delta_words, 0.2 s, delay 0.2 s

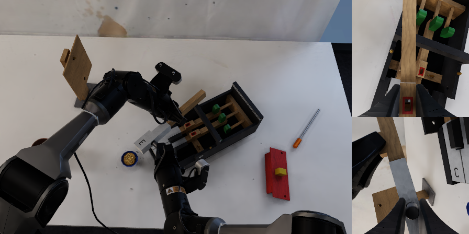R -38 701 267, -23 35 91, -7 92 -38, 13. L -6 689 373, 46 87 17, 68 -22 -70, 16. Camera 875, 0 89 46, 100 0 0

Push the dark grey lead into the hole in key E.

R left 7 down 1 away 5 tipaway 0 close 13 L right 0 tipaway 0 close 16
